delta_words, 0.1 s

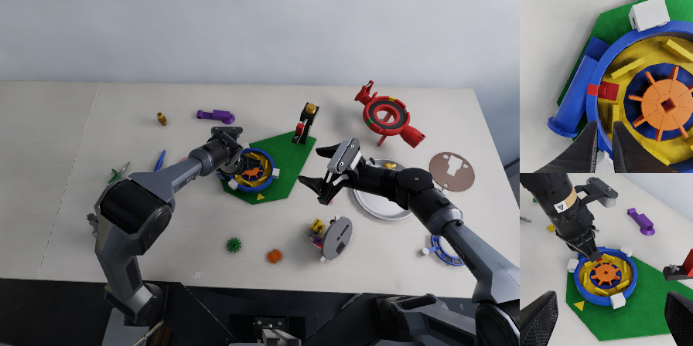R 122 637 315, -73 50 47, 54 0 84, 79. L -82 800 385, -1 97 24, 100 2 -2, 10. Camera 871, 0 91 42, 100 0 0

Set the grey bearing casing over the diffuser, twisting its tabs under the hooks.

R open 1 L right 7 up 3 near 1 tipaway 1 cw 1 tipright 1 close 1
